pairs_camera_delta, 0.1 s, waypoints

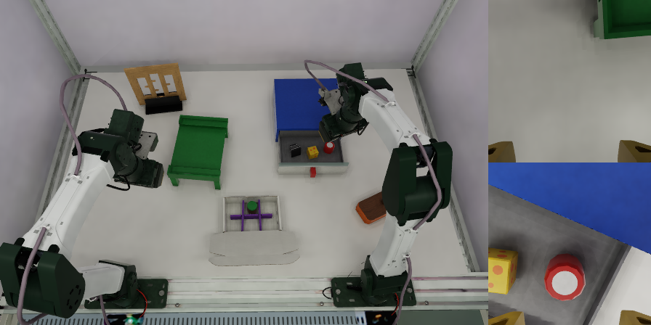R 252 -84 1014, -7 28 96, 92 -36 17, 42. L -246 36 904, 6 26 97, 99 14 -9, 47. Camera 954, -1 -50 -87

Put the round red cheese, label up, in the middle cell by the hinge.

R: position x=-1 y=+10 z=+13 rotation rx=-3.4 ry=-0.3 rz=-0.7 grip=+1 | L: position x=+0 y=+0 z=+0 rotation rx=+0.0 ry=+0.0 rz=-0.1 grip=+1
